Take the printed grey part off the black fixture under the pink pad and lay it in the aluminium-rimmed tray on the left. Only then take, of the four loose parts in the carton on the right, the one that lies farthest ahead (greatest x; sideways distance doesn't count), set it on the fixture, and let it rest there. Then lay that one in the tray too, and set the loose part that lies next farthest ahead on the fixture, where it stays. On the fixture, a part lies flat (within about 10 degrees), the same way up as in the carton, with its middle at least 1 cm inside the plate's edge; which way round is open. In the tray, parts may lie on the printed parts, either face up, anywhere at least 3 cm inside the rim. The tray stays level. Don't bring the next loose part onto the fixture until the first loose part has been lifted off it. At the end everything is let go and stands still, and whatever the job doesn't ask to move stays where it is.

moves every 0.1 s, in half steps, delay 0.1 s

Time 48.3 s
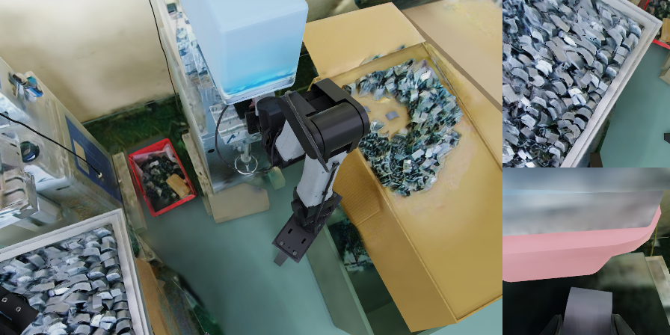C566 R508695389476544587596499527023 L408631246465590526560500580098

R486494497501492504500
R487494495501492504500
R487494495501492504500
R487496495499492504500
R487496495499492504524
R487496495499492504524
R487496495499492504513
R487494495499492504500
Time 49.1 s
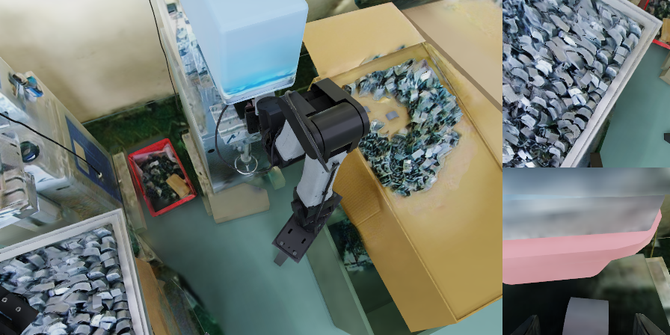C566 R508695389476544587596499527046 L408631246465590526560500580098

R487494495499492504500
R487494495501492504500
R491482477501492504500
R497472460501492504500
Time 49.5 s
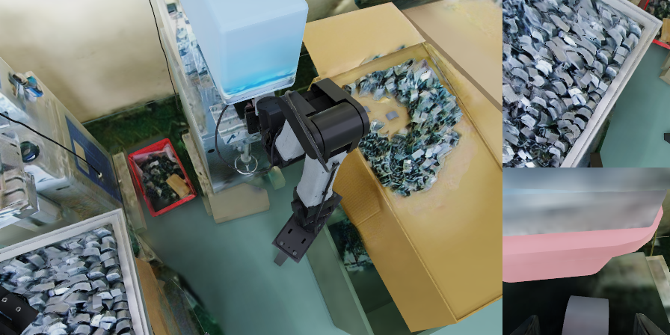C566 R508695388476544586596499527046 L408631246465590526560500580098

R500470457501492504500
R500478459501492504500
R497494462497492503500
R495500462498492501500
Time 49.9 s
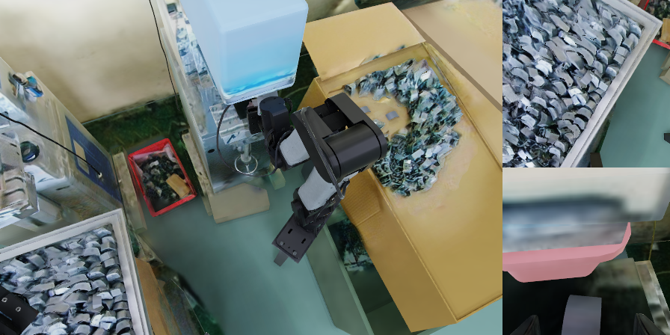C566 R509691386476543587596499527046 L408631246465590526560500580098

R495498462498492501500
R495500462498492501500
R497502468498494501500
R496506474498494501500
